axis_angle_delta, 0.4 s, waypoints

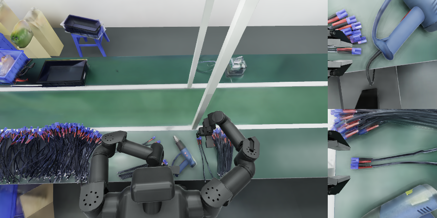R 420 -340 103, 0 0 -100, -2 100 0, 50. L 178 -46 64, -2 -17 -98, -99 13 0, 27. Camera 29 -38 1274, 47 -2 -88, -3 -100 1

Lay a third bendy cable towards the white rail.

right position: 0.0 0.0 0.0; gripper: 5.1
left position: -0.1 -1.0 -3.3; rotation: 0.11 0.01 -0.99 0.6; gripper: 2.7
